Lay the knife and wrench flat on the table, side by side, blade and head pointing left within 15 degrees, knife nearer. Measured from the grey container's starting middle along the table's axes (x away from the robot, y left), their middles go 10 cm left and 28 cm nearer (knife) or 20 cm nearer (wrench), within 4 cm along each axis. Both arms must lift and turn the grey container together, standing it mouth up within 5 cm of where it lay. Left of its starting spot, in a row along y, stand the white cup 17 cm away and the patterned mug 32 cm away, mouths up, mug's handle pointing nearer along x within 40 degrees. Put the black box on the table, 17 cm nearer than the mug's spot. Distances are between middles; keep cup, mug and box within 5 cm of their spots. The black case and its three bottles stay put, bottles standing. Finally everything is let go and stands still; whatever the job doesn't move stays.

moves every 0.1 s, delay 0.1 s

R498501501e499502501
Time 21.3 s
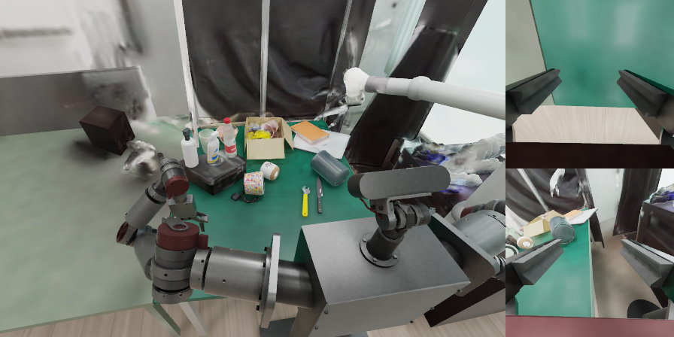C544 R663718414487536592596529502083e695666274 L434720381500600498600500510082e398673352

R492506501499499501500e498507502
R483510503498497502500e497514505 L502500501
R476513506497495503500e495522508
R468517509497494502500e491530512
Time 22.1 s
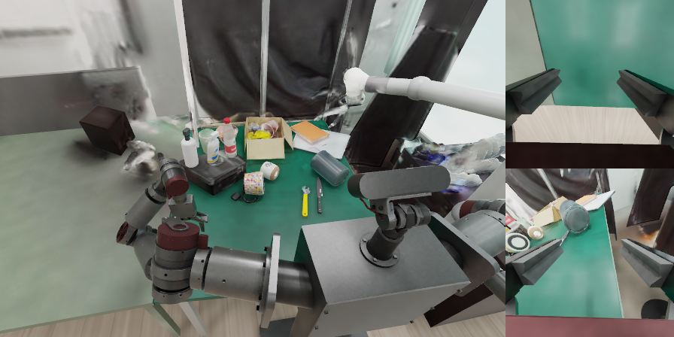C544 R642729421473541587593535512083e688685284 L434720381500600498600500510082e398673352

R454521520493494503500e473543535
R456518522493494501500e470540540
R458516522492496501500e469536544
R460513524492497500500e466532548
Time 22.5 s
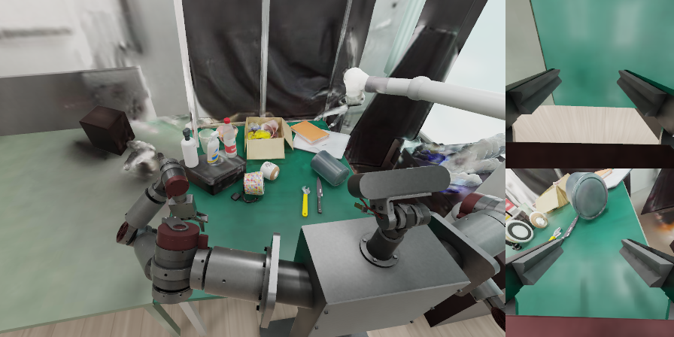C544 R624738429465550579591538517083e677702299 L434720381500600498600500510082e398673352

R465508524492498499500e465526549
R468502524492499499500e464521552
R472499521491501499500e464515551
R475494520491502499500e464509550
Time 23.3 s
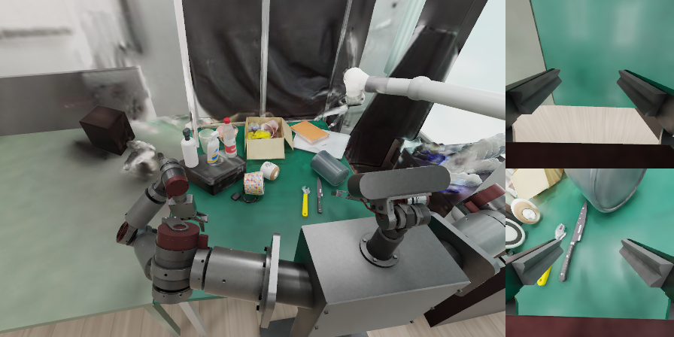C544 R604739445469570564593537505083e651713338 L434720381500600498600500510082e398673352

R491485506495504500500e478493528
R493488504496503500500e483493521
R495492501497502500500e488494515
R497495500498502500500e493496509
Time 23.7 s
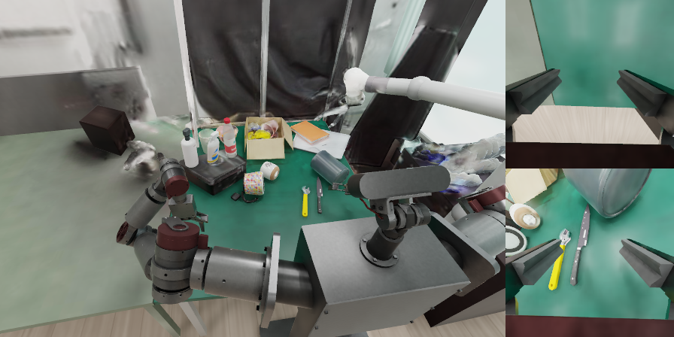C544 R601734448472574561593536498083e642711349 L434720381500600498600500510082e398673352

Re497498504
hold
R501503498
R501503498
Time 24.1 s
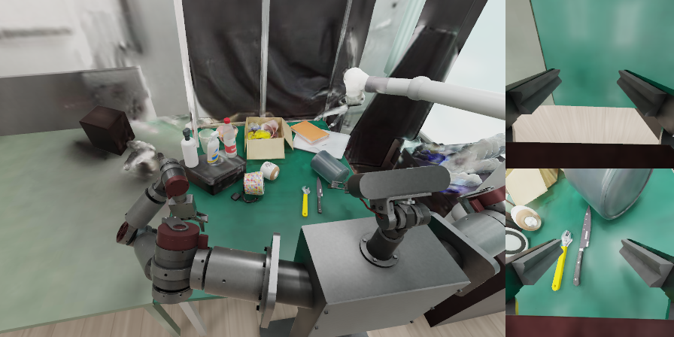C544 R600732448473575561593536497083e641710352 L434720381500600498600500510082e398673352

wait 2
R499502500e499499502
R496506502497501499500e495497507
R493512505493501499500e490493515
R490514508492501498500e487490521
R487516508491501497500e485487524
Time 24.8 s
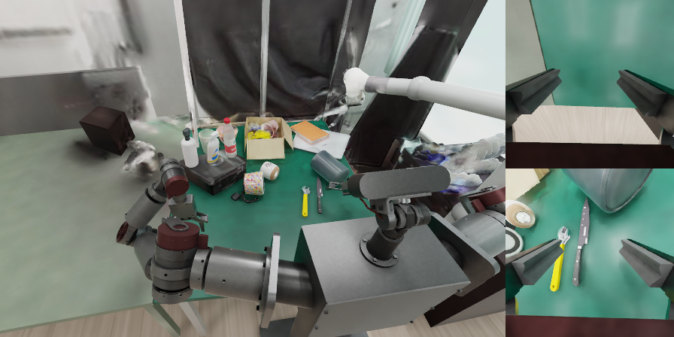C544 R598737449475580555594535493083e638708355 L434720381500600498600500510082e398673352

R484516507489500496500e482483528
R483514505488500495500e479479531
R484510503488501494500e479475531
R485507500488500492500e479473530
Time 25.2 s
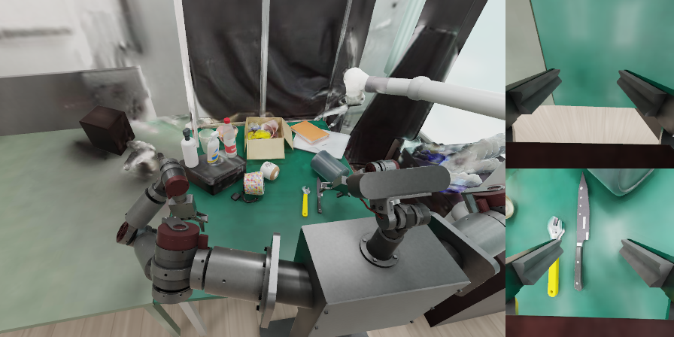C544 R592745451481589540595526486083e631701366 L434720381500600498600500510082e398673352

R487502498489499491500e479470528
R489497497491499491500e481470525
R492494496492499491500e484471521
R496492495493499492500e486473518
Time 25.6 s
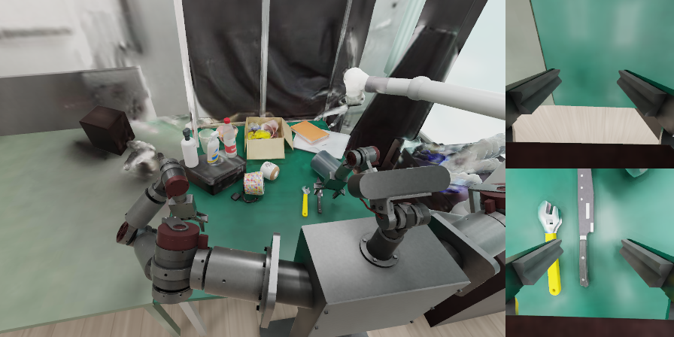C544 R588747449493597525598511483083e624690377 L434720381500600498600500510082e398673352

R498491496495499493500e489478513
R500492497497499494500e492483509
R500494499499500497500e495490505
R500497500e498496502
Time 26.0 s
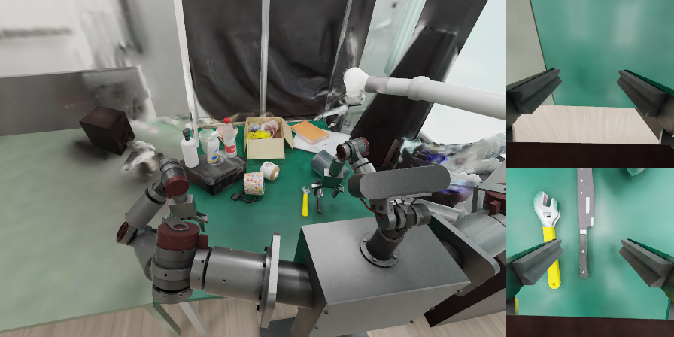C544 R587745447502598518599501484083e620681383 L434720381500600498600500510082e398673352

hold
hold
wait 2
R496504503500500500483
R492507505500500500483
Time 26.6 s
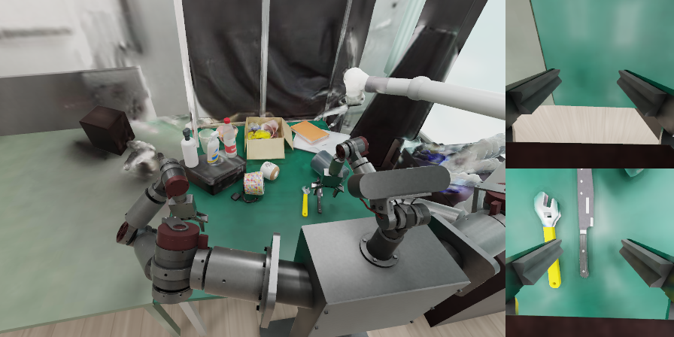C544 R587745447503598518599500483081e619680383 L434720381500600498600500510082e398673352

R493505505500500500488
R494507504
R494510504
R496508503
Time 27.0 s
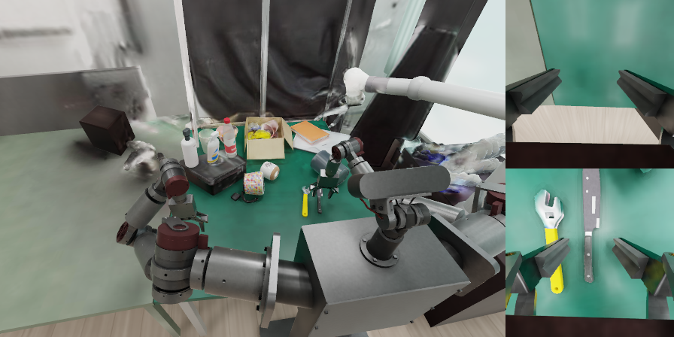C544 R584748448503598517599500483066e618679384 L434720381500600498600500510082e398673352

R499509501
R500512500
R500509501e506503504
R500505500500501500460e505502504
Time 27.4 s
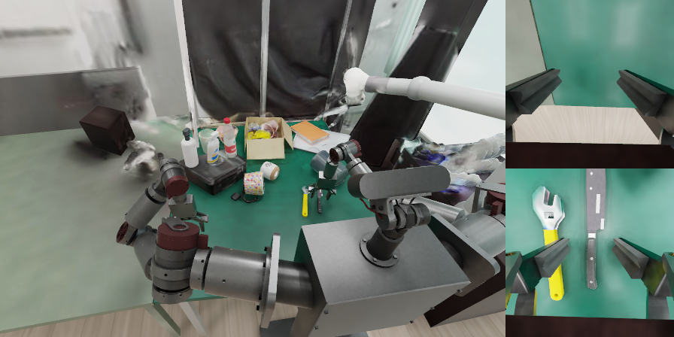C544 R583752449502598518599501484066e619679384 L434720381500600498600500510082e398673352

R502501501500500500460
R501500500500500500460
R500500500500500500465
R500500500500500500478
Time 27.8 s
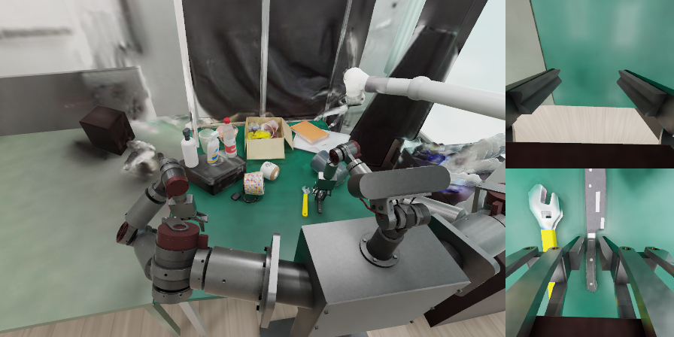C544 R583752449502598518599501483018e620679385 L434720381500600498600500510082e398673352

R500500500500500500486
R500500500500500500486
R500500500500500500486
R498499496
R495498492
R495498492
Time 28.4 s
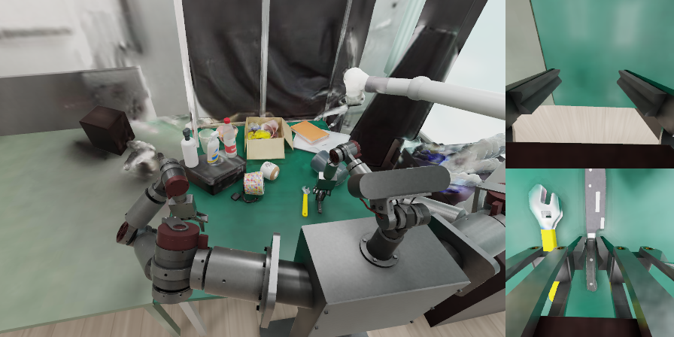C544 R583752449502598518599501483015e620680385 L434720381500600498600500510082e398673352

R495495492
R495491491
R497494494
R497493496
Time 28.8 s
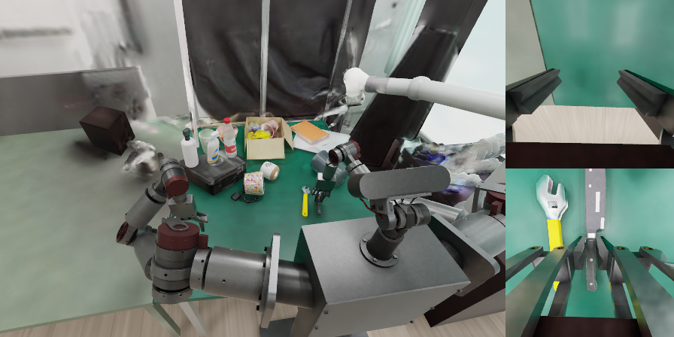C544 R581750445502598518599501483015e618680383 L434720381500600498600500510082e398673352

R497489496
R498492498e502498505
R498491498e503498505
R499488497
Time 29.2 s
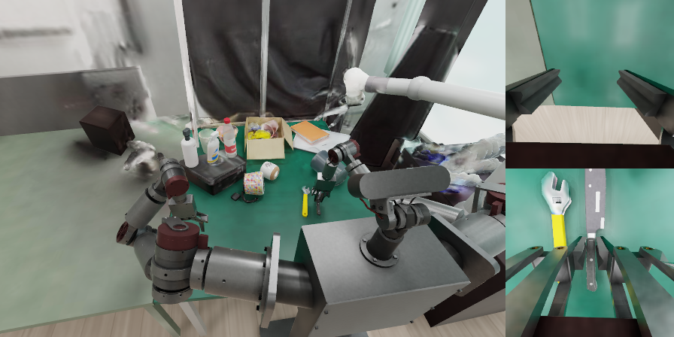C544 R580747443503598517599500483015e618680383 L434720381500600498600500510082e398673352

R498491498
R500497500
hold
hold
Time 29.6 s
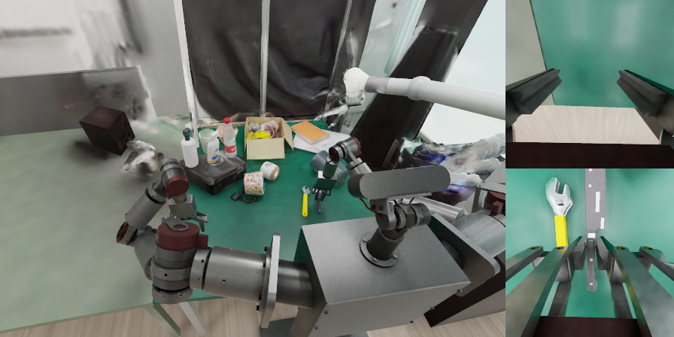C544 R580744443503598518599500483015e618679384 L434720381500600498600500510082e398673352

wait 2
Re500499501
R500500500499497500490e502501502
R502500501499493501490e505503503
R504499502499490502490e509506504
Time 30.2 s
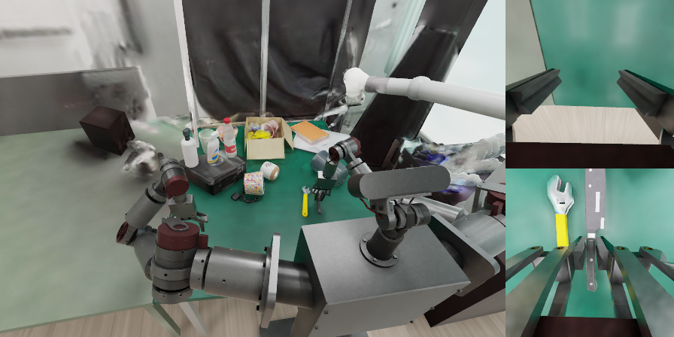C544 R580744443502599517599501487015e619679384 L434720381500600498600500510082e398673352

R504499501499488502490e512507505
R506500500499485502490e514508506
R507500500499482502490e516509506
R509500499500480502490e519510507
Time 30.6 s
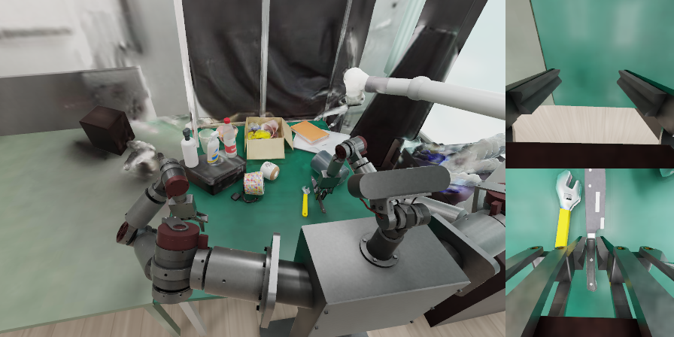C544 R581743443495599516600504509015e624682386 L434720381500600498600500510082e398673352

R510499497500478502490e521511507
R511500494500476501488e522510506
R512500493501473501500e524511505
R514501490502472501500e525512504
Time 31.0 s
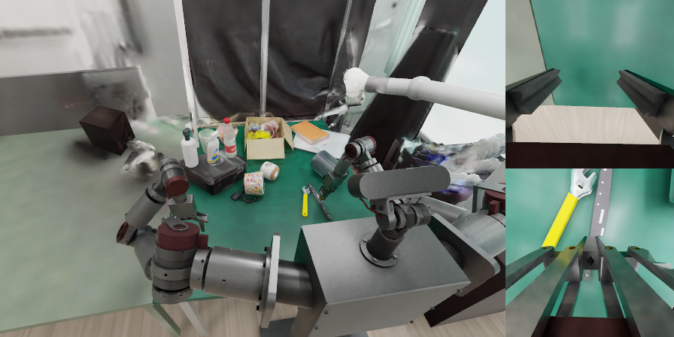C544 R584742441487598513590505544000e631686388 L434720381500600498600500510082e398673352

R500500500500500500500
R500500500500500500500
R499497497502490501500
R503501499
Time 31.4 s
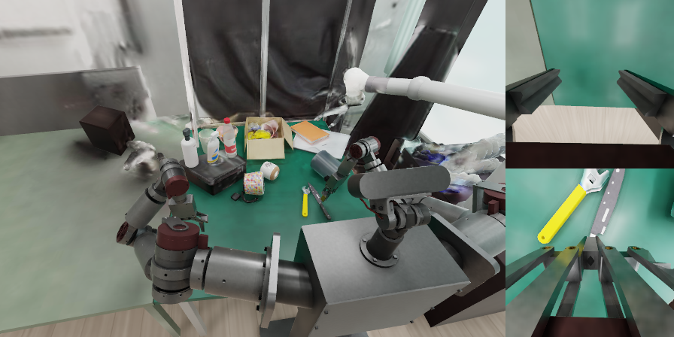C544 R586742440485598513581505558000e635688389 L434720381500600498600500510082e398673352

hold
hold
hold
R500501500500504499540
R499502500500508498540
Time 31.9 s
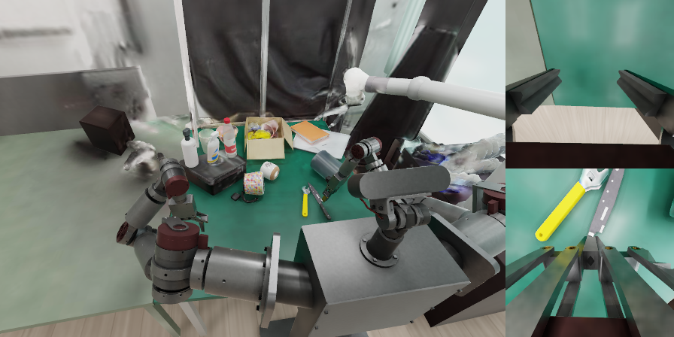C544 R586742439485598513582505557004e636689389 L434720381500600498600500510082e398673352

R498502499500507499540
R498502499500507499538
R498502500500508499524
R498502500500508499512
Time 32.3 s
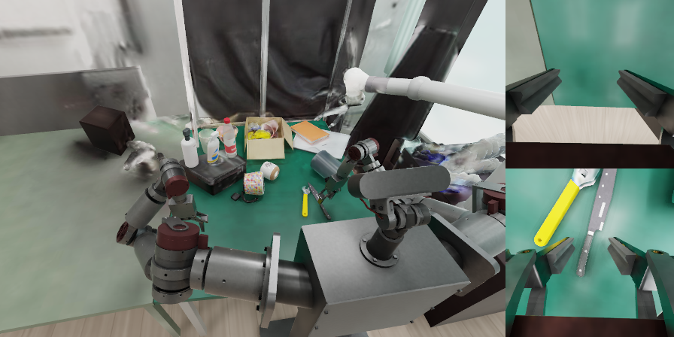C544 R586744439488598514588504547058e634689387 L434720381500600498600500510082e398673352

R498502500500508499500
R498502500501508498500e489499493
R497502500501508498500e489499493
R496502499500508499500
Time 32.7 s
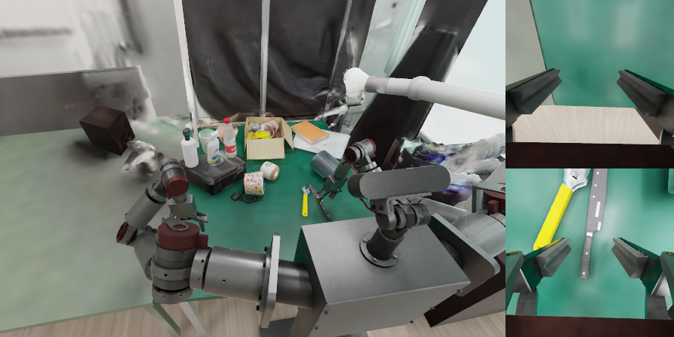C544 R586745439493598516593501536065e631688386 L434720381500600498600500510082e398673352

R498503499500507499500
R498502500500508499500
R498501500500504499500
hold
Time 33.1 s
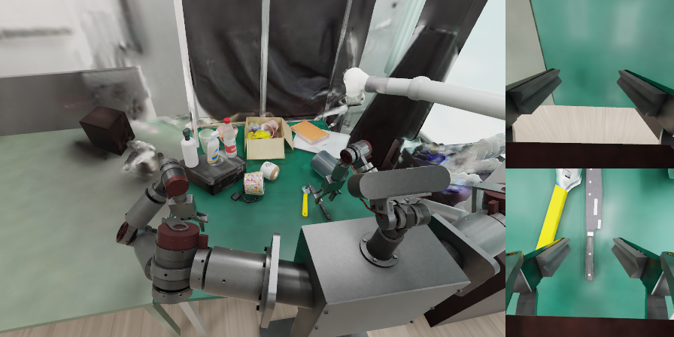C544 R585746439496599516597500525065e628688385 L434720381500600498600500510082e398673352

hold
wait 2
R500505501500501500500
R499511502
R499513501
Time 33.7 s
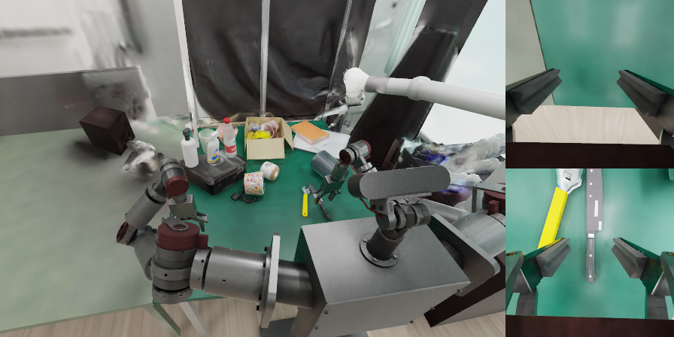C544 R584747440496599517597500524065e628688385 L434720381500600498600500510082e398673352

R499513500
R500508499
R500508499
R500510500
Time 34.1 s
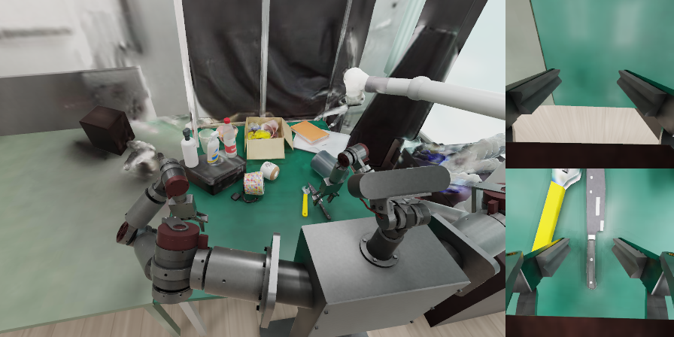C544 R584751440496599517597500524065e628689384 L434720381500600498600500510082e398673352

R500509499
R500504499500501500460
R500501500500501500460
R500500500500500500460
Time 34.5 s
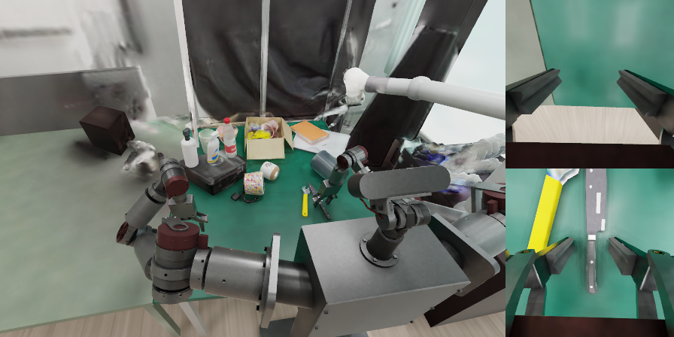C544 R584753440496599517597500523044e629690383 L434720381500600498600500510082e398673352

R500500500500500500465
R500500500500500500479
R500500500500500500486
R501500500500500500486
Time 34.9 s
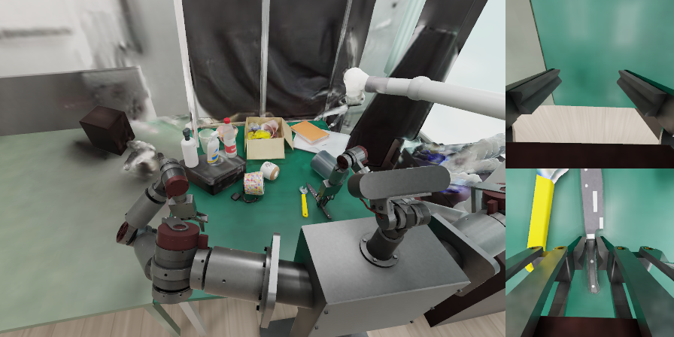C544 R584753440496599517597500523015e628690383 L434720381500600498600500510082e398673352

R500500500500500500486
R500495500
R500488500
R501487499
R500485501
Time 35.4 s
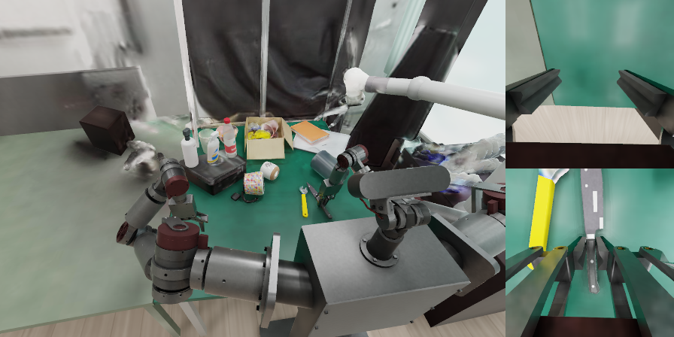C544 R584751439496599516597500523015e628689383 L434720381500600498600500510082e398673352

R500485501
R499486501
R500492500
R500497500
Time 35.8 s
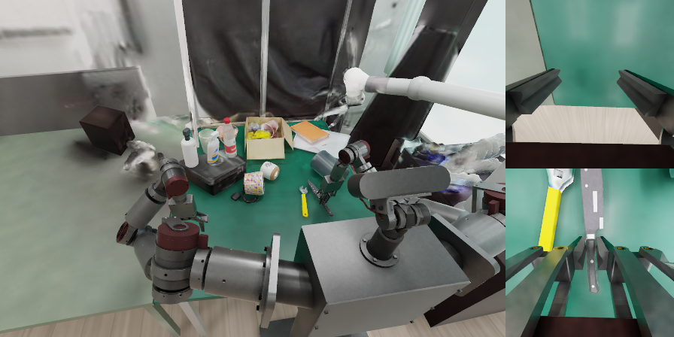C544 R584746439496599516597500523015e627687385 L434720381500600498600500510082e398673352

R500499500
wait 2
R500500500500499500490e501501500
R501500499500495501490e504502501
R503500498500490501490e509504503
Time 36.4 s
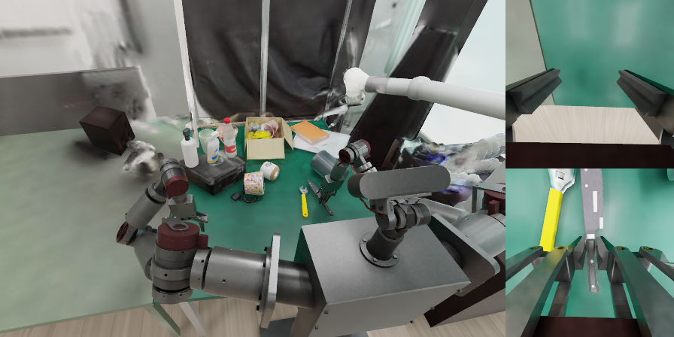C544 R584745440496598517597500525015e628687385 L434720381500600498600500510082e398673352

R506501498499486501490e513505504
R508501496499482500490e516506505
R509501494500479500490e519507505
R511501491500475501490e522509505
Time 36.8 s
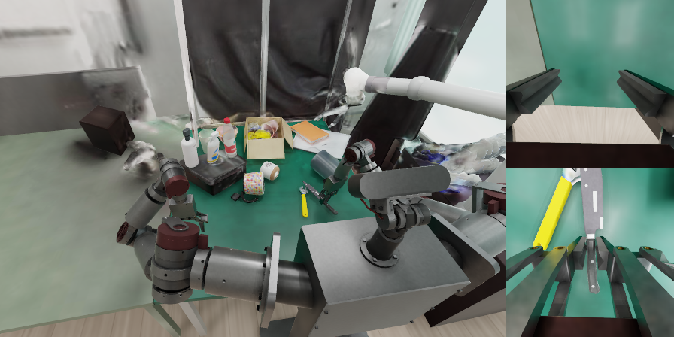C544 R586745438491598515588501548015e633689387 L434720381500600498600500510082e398673352

R514502489500473501490e524509504
R515502487500471500490e526509504
R516502484500470500490e526507504
R518502482501470500490e527508503
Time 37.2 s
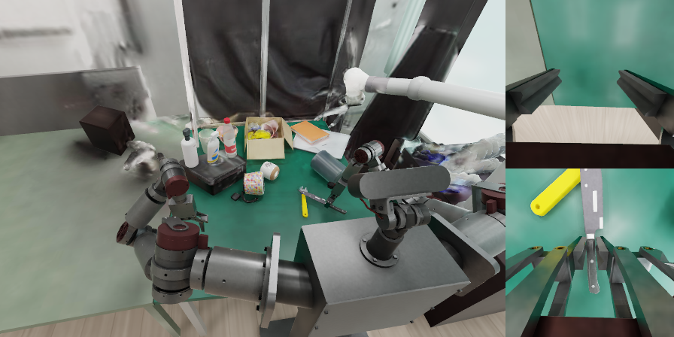C544 R590745433485598510559501581015e643693388 L434720381500600498600500510082e398673352

R519503481501471500490e527507501
R519504480500471499490e525506501
R519504480500473499490e523505501
R517503481500477500490e521504499
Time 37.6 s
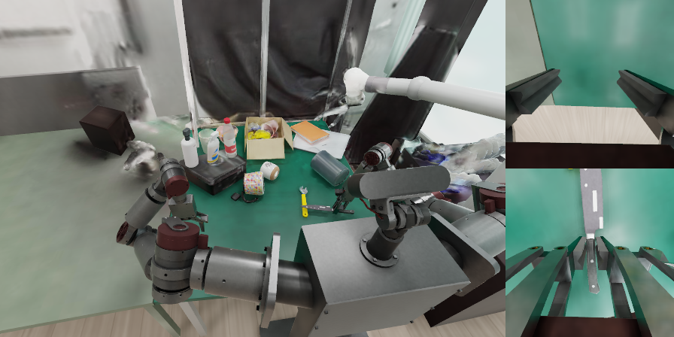C544 R597746424482598504518500598015e653695389 L434720381500600498600500510082e398673352

R515503483500481500490e518504499
R511502487500486500490e513502499
R507502493500493499490e507501500
R503501498e503500500
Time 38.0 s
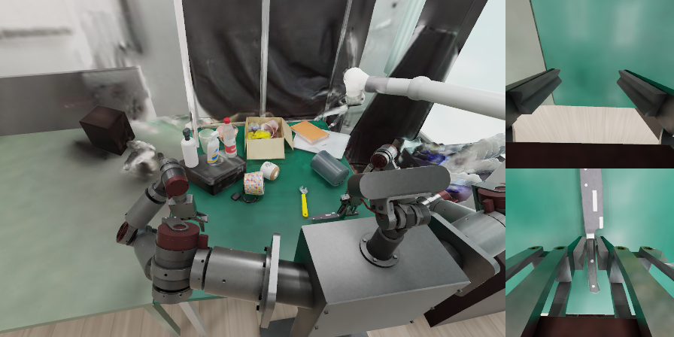C544 R602747418482598499493499600015e659696388 L434720381500600498600500510082e398673352

hold
hold
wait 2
R500506499500501500490
R500512498500503500490
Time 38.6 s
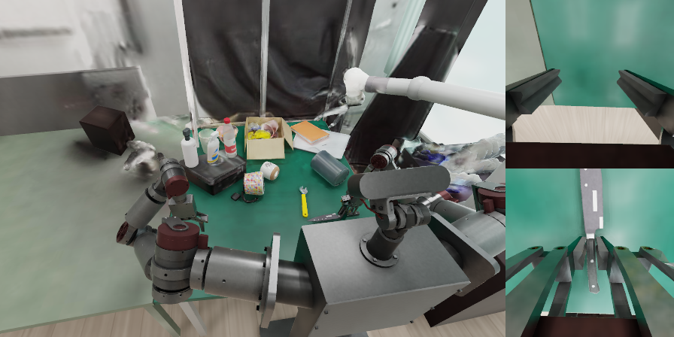C544 R602747417483598499492500600015e660697388 L434720381500600498600500510082e398673352

R501509498500503500490
R500508499
R500510500
R500510499500501500490
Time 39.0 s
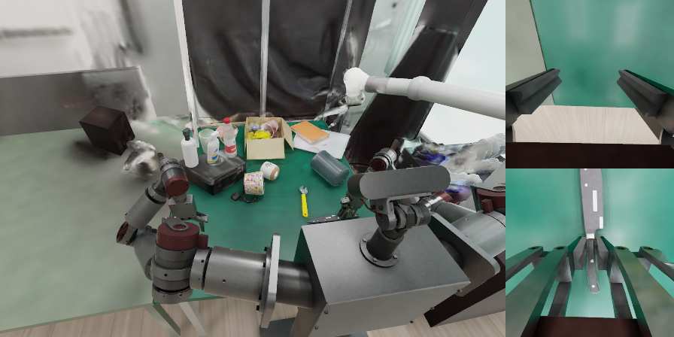C544 R602751417482598500495499600015e661698386 L434720381500600498600500510082e398673352

R500506499500501500540
R500502499500500500540
R500500500500500500540
R500500501500500500525
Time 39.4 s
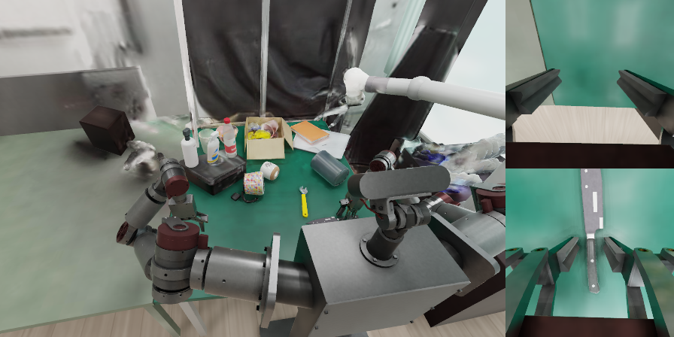C544 R602753417482598500495499600047e661699385 L434720381500600498600500510082e398673352

R500500500500500500511
hold
hold
hold
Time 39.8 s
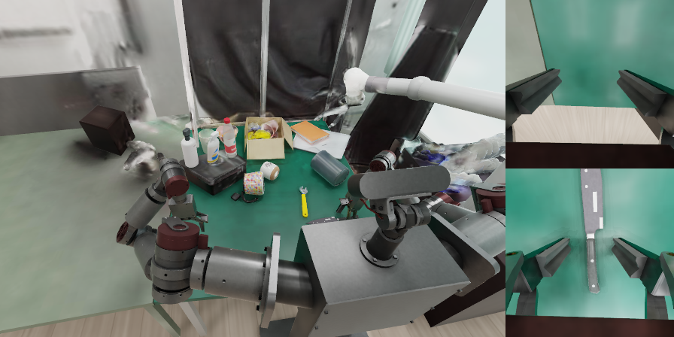C544 R602753417482598500495499600065e661699385 L434720381500600498600500510082e398673352

hold
R500494500
R500488500
R500486500
R500485501e501492510
R499486501500500500518e502492510
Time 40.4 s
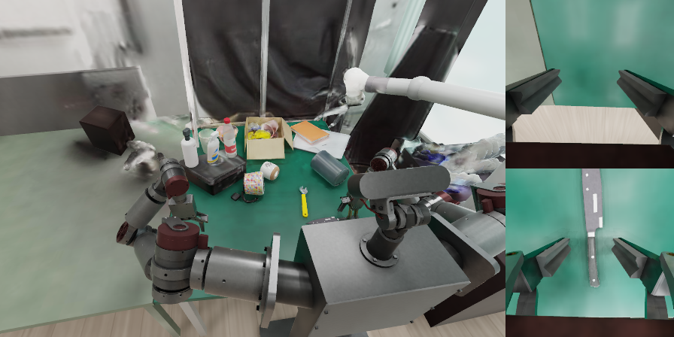C544 R603749416483598500496500600065e661698387 L434720381500600498600500510082e398673352

R500486502500500500518
R500491501500500500512
R500497500
hold
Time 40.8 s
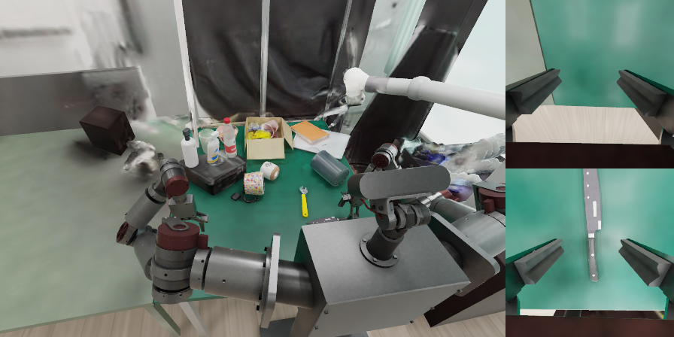C544 R603745417483599499495500600082e660695390 L434720381500600498600500510082e398673352

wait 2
R498500502500501501500e500500500
R495500505500505501500e497500500
R490500508500510500500e491499501
R484500512500515501500e486498501
R478500517500519501500e482496501
